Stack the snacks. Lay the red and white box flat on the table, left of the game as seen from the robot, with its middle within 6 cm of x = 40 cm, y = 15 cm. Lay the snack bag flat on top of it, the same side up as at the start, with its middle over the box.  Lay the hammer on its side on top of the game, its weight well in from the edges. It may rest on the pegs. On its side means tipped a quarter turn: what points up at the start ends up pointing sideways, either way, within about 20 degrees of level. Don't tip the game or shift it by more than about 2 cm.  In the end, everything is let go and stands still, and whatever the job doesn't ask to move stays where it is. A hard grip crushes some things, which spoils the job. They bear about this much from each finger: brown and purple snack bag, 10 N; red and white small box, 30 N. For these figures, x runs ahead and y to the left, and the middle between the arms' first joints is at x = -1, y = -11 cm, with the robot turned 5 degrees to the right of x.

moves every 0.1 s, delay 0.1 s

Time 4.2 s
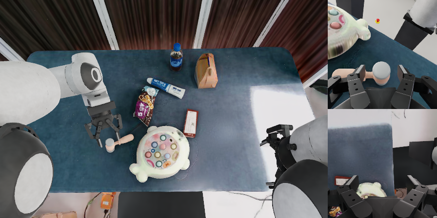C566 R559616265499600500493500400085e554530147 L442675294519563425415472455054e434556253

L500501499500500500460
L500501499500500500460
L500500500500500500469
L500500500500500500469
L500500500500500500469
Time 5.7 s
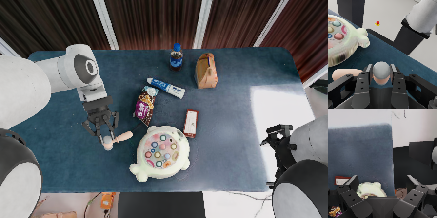C566 R559616265499600500493500400085e554530147 L443664294520563425415473455031e433551249

L499504498
L499502500
hold
hold
hold
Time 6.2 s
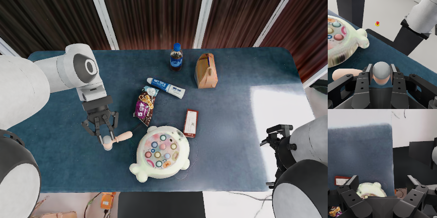C566 R559616265499600500493500400085e554530147 L443665294520563425415473455031e434550248

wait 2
L505492498508502502490
L510484495515504504490
L516479490519505505490
L516484488518504505490
L515493491517504505490
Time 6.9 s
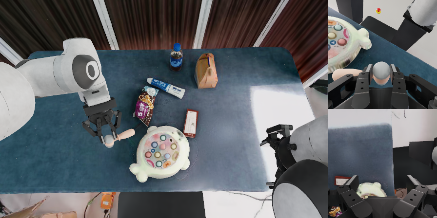C566 R559616265499600500493500400085e554530147 L448657292511580441414478455031e436537232

L516493490517504505490
L519491490518504505490
L519493490518504505490
L519497489518504505490
L520499490518504505490
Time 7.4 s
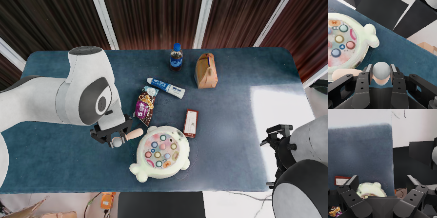C566 R559616265499600500493500400085e554530147 L458653288499595469412485456031e436526211

L520500489518504504490
L519500489517504504490
L519501490518504505490
L520502490518504505490
L521502490518504505490
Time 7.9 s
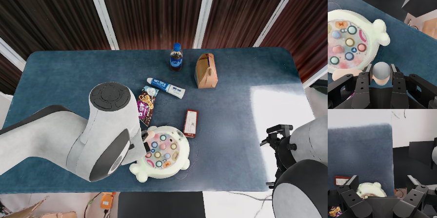C566 R559616265499600500493500400085e554530147 L469653283489599502409491460031e436523195

L519502491517504505490
L519503492518504505490
L519505492518504504490
L517509492518504504490
L516511493518504505490
